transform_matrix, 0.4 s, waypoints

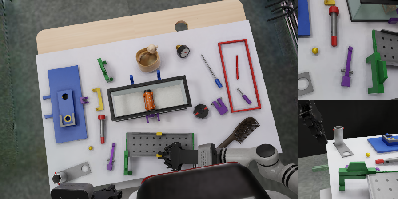R 132 -4 53, 17 83 -53, 98 -19 1, 10. L 63 164 100, 29 -32 -90, -17 -94 28, 0. Camera 155 35 984, 18 -3 -98, -17 -98 0
right matrix: 0.094 0.981 0.169 0.132 0.524 -0.193 0.829 -0.004 0.846 0.011 -0.533 0.053; gripper: 0.010
left matrix: 0.940 -0.172 0.293 0.063 -0.073 -0.944 -0.321 0.164 0.332 0.281 -0.901 0.100; gripper: 0.000

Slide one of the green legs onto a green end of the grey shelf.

right matrix: 0.096 0.981 0.169 0.132 0.512 -0.194 0.837 -0.006 0.853 0.006 -0.521 0.047; gripper: 0.000
left matrix: 0.940 -0.173 0.293 0.063 -0.074 -0.944 -0.321 0.164 0.332 0.280 -0.901 0.100
